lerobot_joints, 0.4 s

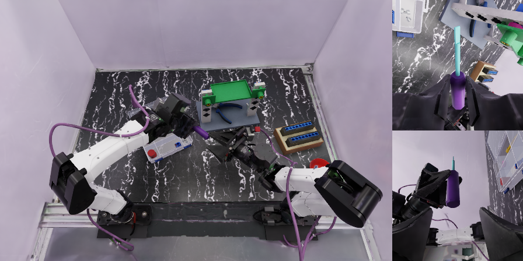R joints 44 72 11 60 -4 98, 220 -24 187, 67 74 -2, -11 7 -99, 74. L joints -43 79 69 -41 -13 -91, 276 47 196, 58 -26 -77, 58 -53 62, 22. Camera -186 13 939, 51 2 -86, 1 -100 -2
{"right_j1.pos": 44.2, "right_j2.pos": 72.1, "right_j3.pos": 11.3, "right_j4.pos": 59.9, "right_j5.pos": -3.7, "right_j6.pos": 97.6, "right_grip.pos": 86, "left_j1.pos": -43.3, "left_j2.pos": 79.5, "left_j3.pos": 68.6, "left_j4.pos": -41.1, "left_j5.pos": -12.6, "left_j6.pos": -90.8, "left_grip.pos": 25}

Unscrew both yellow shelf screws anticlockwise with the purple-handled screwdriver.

{"right_j1.pos": 44.2, "right_j2.pos": 71.7, "right_j3.pos": 12.2, "right_j4.pos": 59.6, "right_j5.pos": -3.9, "right_j6.pos": 96.9, "right_grip.pos": 86, "left_j1.pos": -43.1, "left_j2.pos": 79.6, "left_j3.pos": 68.9, "left_j4.pos": -41.3, "left_j5.pos": -12.4, "left_j6.pos": -90.5, "left_grip.pos": 12}
